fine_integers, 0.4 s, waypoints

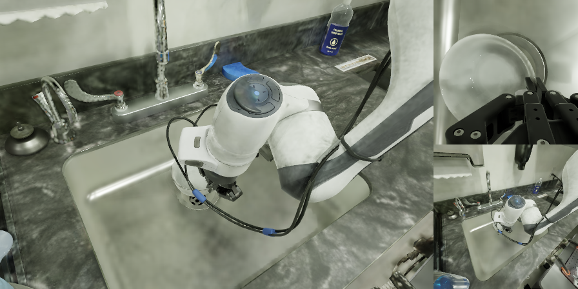R 569 290 -86, 29 -8 -95, -95 -16 -27, 7. Camera 263 551 455, 54 -46 -71, -57 -81 9
56941,29023,-8612,-22618,19501,-4131,663

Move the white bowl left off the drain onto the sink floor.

56328,28489,-7319,-22748,19426,-4288,17
